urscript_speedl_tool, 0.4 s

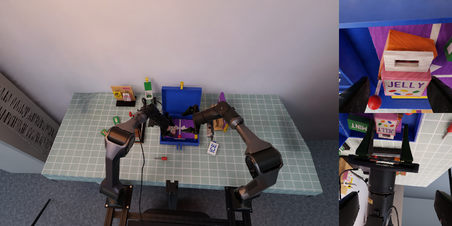R 56 841 434, -74 67 10, -4 10 -99, 78. L -10 991 465, 50 86 -9, 13 3 99, 58. Camera 1053, -2 86 50, 100 2 0

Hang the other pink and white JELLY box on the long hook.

speedl(in_tool([0.000, 0.000, 0.000, 0.00, 0.00, 0.00]), a=5) # right
rq_move(50) # right
speedl(in_tool([0.001, -0.001, 0.000, 0.01, 0.01, -0.02]), a=5) # left
rq_move(116) # left
